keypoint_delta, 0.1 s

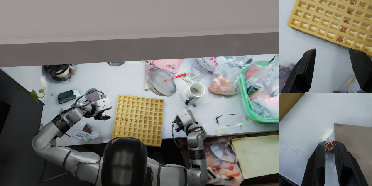R 213 1002 252, -33 82 48, 83 0 56, 11. L -134 921 280, 57 81 14, 25 -1 -97, 49. Camera 1015, 1 92 38, 100 -1 0

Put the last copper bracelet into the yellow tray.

R500500500504500504495500498 L500500500501500496499500504
